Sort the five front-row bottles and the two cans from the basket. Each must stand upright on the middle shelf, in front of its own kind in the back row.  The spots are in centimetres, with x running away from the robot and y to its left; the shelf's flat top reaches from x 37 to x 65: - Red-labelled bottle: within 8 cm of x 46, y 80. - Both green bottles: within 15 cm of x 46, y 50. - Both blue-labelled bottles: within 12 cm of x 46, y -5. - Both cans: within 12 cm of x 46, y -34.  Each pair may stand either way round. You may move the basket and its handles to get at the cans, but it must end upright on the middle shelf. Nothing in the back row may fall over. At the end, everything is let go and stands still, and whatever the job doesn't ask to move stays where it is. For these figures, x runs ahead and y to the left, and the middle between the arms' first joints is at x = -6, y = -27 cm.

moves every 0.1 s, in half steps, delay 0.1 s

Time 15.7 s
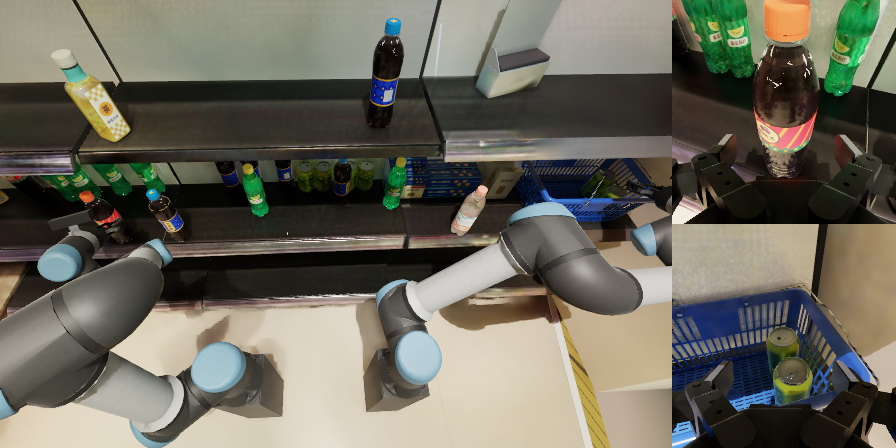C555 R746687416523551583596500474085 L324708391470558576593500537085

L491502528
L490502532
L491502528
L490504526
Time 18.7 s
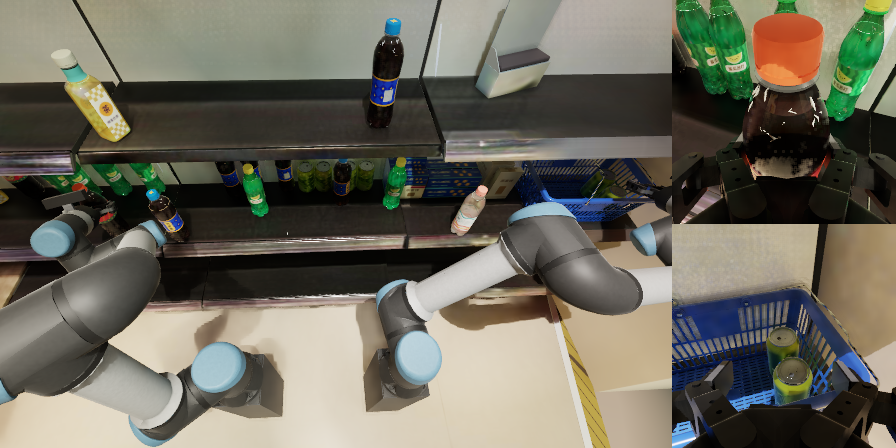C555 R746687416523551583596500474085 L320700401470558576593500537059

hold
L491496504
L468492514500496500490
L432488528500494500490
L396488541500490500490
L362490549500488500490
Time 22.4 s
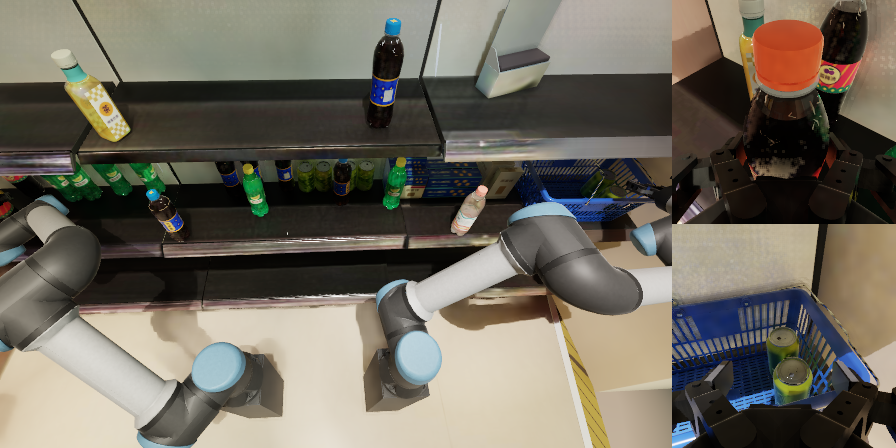C555 R746687416523551583596500474085 L225708410448558563578500563077

L500504500500500500507
hold
hold
hold
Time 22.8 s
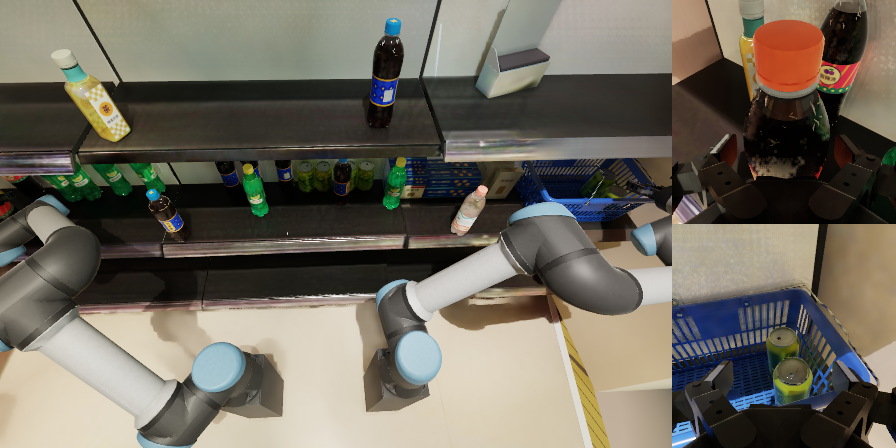C555 R746687416523551583596500474085 L225709410448557563578500563084

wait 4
L520482476
L540462452
L555440433
L553434434
L553432432
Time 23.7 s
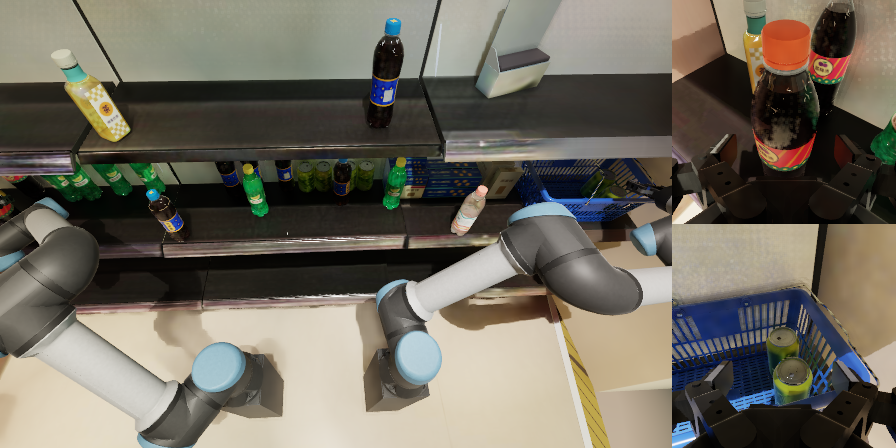C555 R746687416523551583596500474085 L233703401449558563578500563084

L553430432
L535448455
L517468481
L502486498
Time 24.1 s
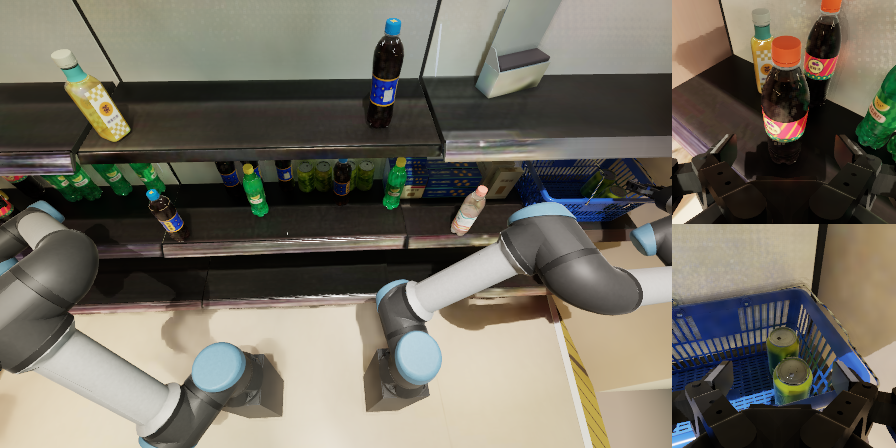C555 R746687416523551583596500474085 L240695393449558563578500563084

L502488498
L500486500
L500486500
L500488500
L500492500
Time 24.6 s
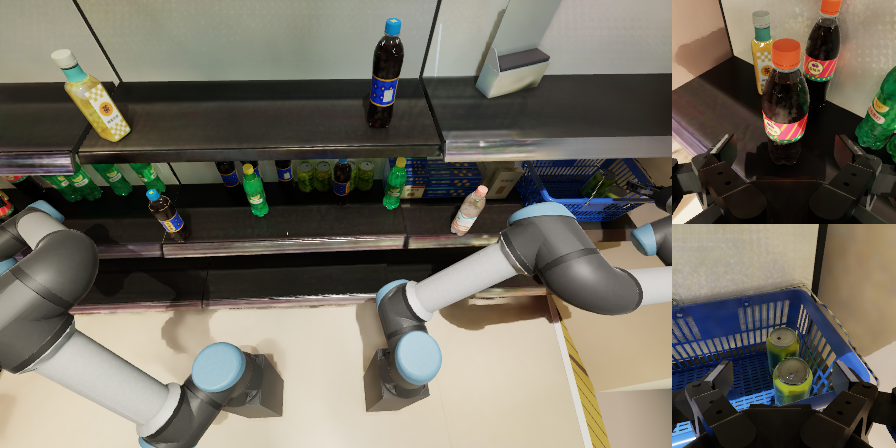C555 R746687416523551583596500474085 L240694393449558563578500563084

L500496500
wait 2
L509496503
L528492509500504500500
L563488521500508500500
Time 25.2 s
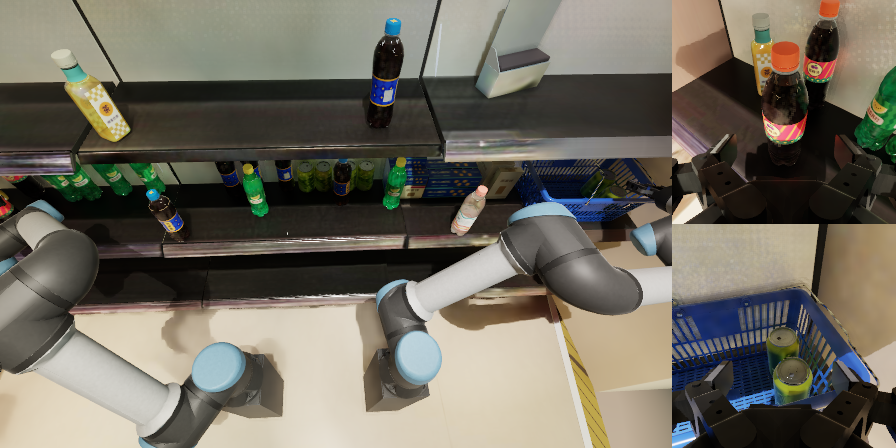C555 R746687416523551583596500474085 L241693393449558564578500563084

L597484531502514500500
L631482538502516500500
L659482535502520500500
L685484532500522500500
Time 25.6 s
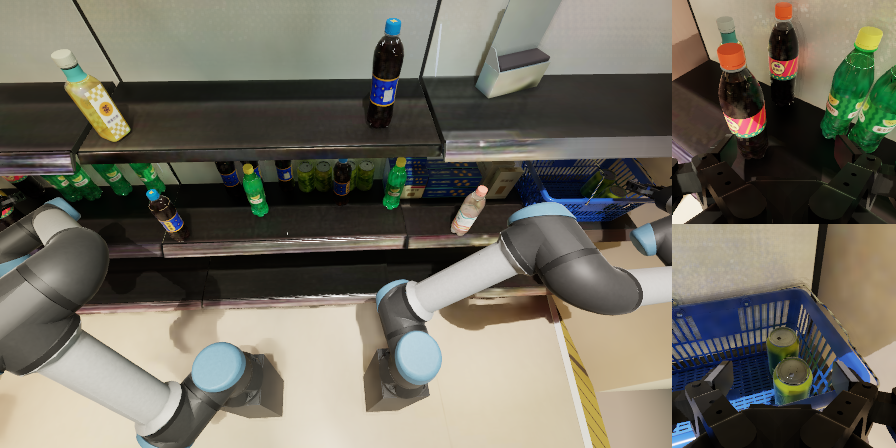C555 R746687416523551583596500474085 L262690399455557569583500555084

L705488522500526500500
L717496510500526500500
L726504494502528500500
L730514477502528500500
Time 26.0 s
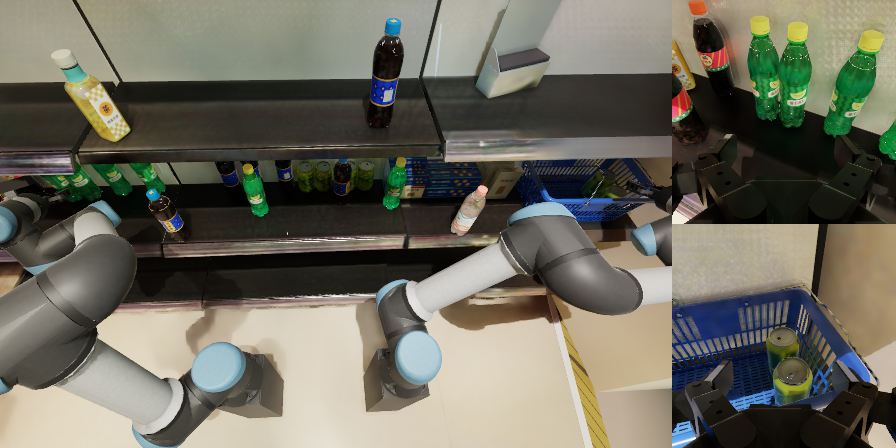C555 R746687416523551583596500474085 L300689401467557575591500541084

L727526462502530500500
L720534446500530500500
L706542437500528500500
L690548427500526500500
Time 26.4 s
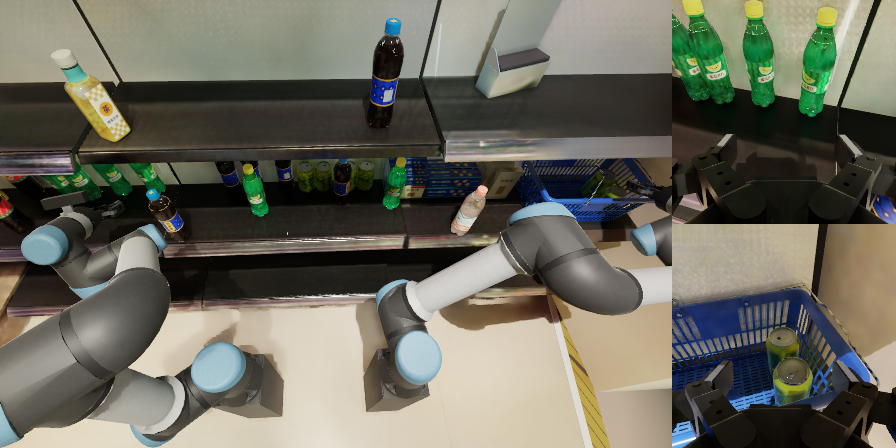C555 R746687416523551583596500474085 L340694392481556580597499524084

L669554425502524500500
L647556425502522500500
L622552432500520500500
L597546440500516500500
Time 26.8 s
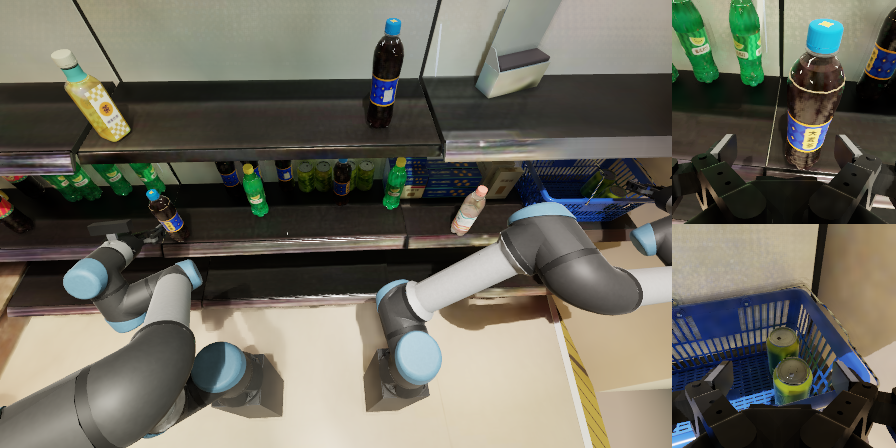C555 R746687416523551583596500474085 L368703379492556583600499510084

L569536453500512500500
L543526470500508498500
L518514487
L506508497
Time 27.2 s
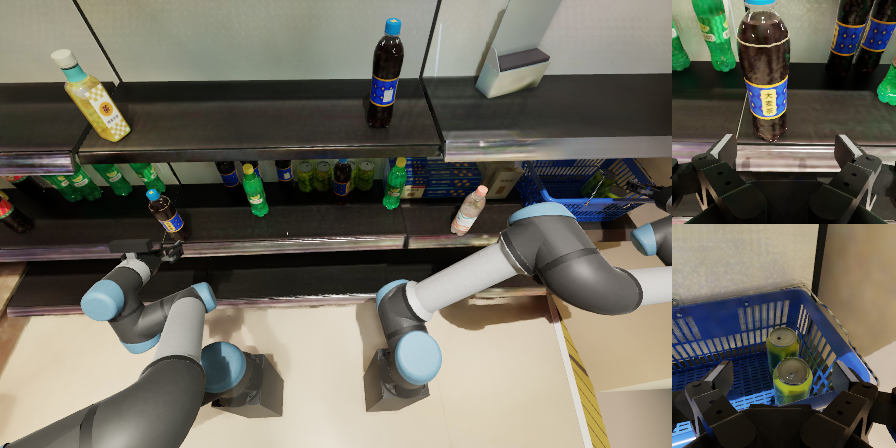C555 R746687416523551583596500474085 L377707372498555583600499504084

L500506500
L502504500
L502506500
L502506500
L500504500
hold
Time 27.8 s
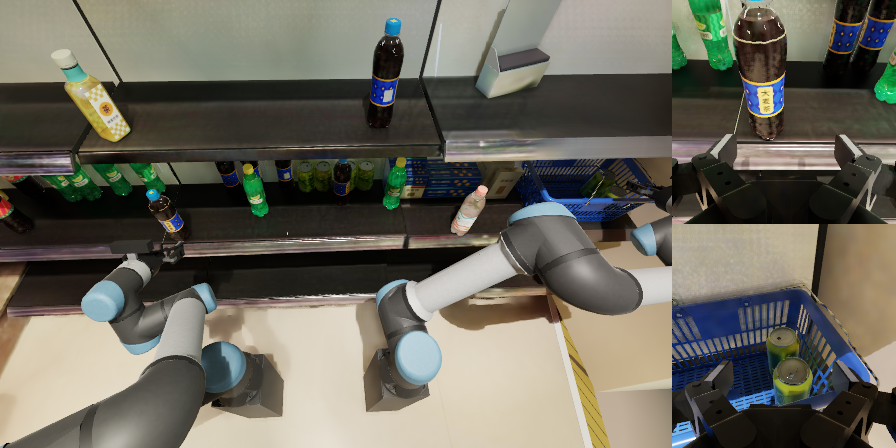C555 R746687416523551583596500474085 L377708372498556583600499504084

hold
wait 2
L508500513500502500500
L535496547500514500500
L573492591498528502500
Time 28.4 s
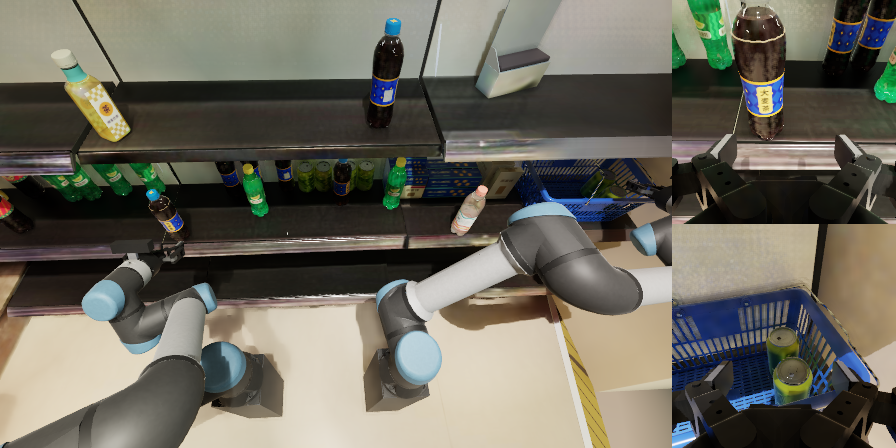C555 R746687416523551583596500474085 L379708375499556583600498502084

L616486628498542502500
L651488642498548502500
L675490639498550502500
L678494619498548502500
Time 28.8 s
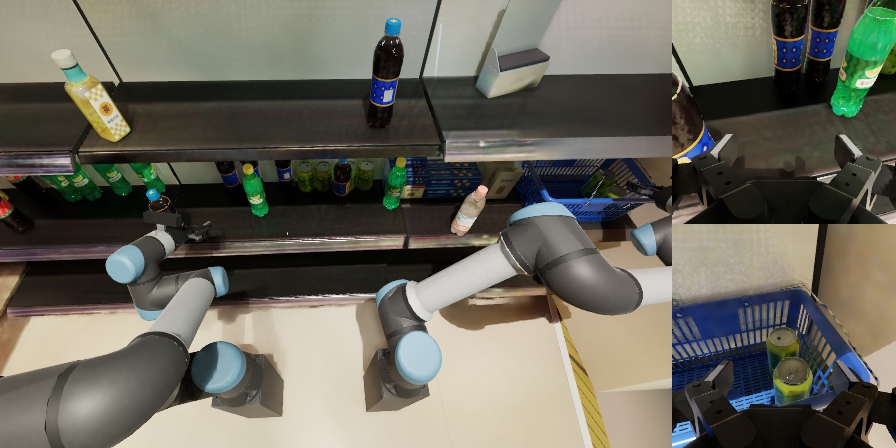C555 R746687416523551583596500474085 L403706398522557579597500474084

L659494592500540502500
L608498556500526500500
L553498525500512500500
L514498508
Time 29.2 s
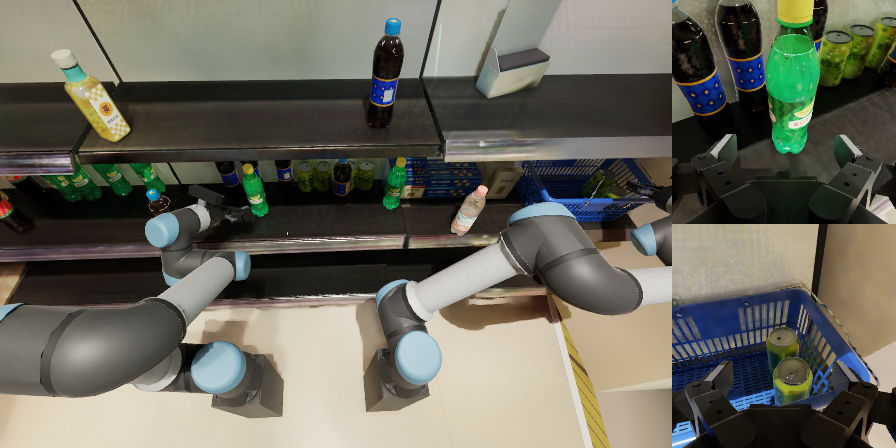C555 R746687416523551583596500474085 L425706410536558574590500456084

hold
hold
hold
L506500511
L512504520
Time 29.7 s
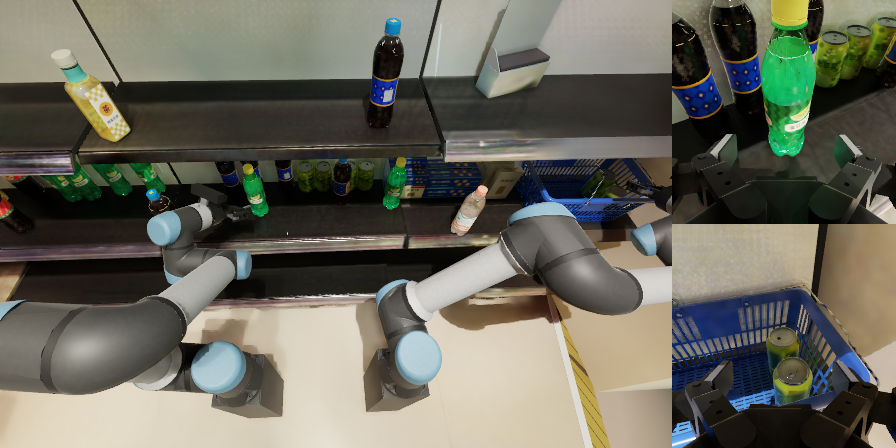C555 R746687416523551583596500474085 L425706411536558573590500456084

L517506529
L515504526
L513504526
L513504526
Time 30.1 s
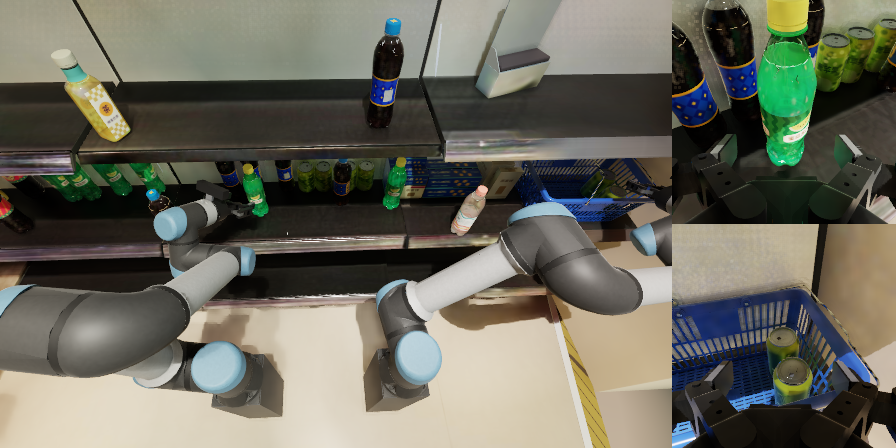C555 R746687416523551583596500474085 L428707415536558573590500456084

L515504530
L515502526
L513504526
L513504528
